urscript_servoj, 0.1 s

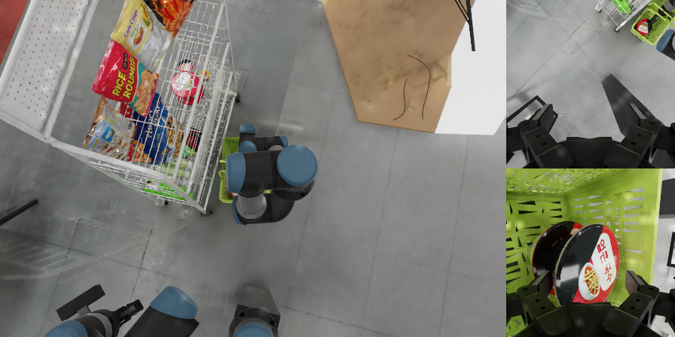R joints -252 98 -63 -79 -80 -261, 213 -335 -732, -7 73 -68, -6 68 73, 85. L joints -205 -117 115 -89 -90 18, 330 246 296, 0 0 -100, -68 -74 0, 85. Camera 61 18 1297, 5 -20 -98, -97 -25 0
servoj([-4.3912, 1.7191, -1.1052, -1.3816, -1.3999, -4.5520]) # right
rq_move(0) # right
servoj([-3.5752, -2.0362, 2.0153, -1.5507, -1.5710, 0.3120]) # left
rq_move(0) # left

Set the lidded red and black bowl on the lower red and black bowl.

servoj([-4.3875, 1.7261, -1.1105, -1.3835, -1.3989, -4.5505]) # right
